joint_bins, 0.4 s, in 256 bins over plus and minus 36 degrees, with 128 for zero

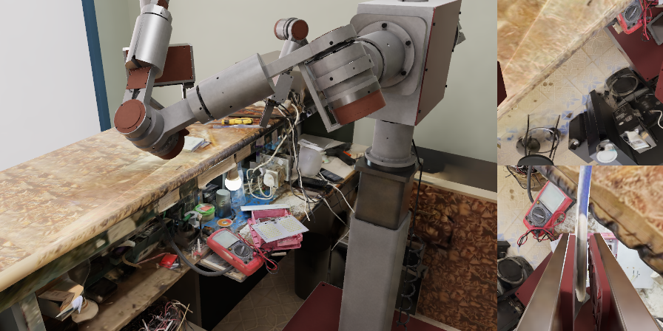R joints 148 -104 -119 -91 39 119 18, 384 41 375, 15 41 -90, 66 -72 -22, 6. L joints -149 -64 123 -115 -81 139 -30, 425 420 498, -6 1 -100, -66 -75 3, 84. Camera -296 1150 824, 50 -76 -42, -83 -55 0

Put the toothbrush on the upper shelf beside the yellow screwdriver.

136 101 126 167 65 121 125 0 128 128 128 128 128 128 128 255
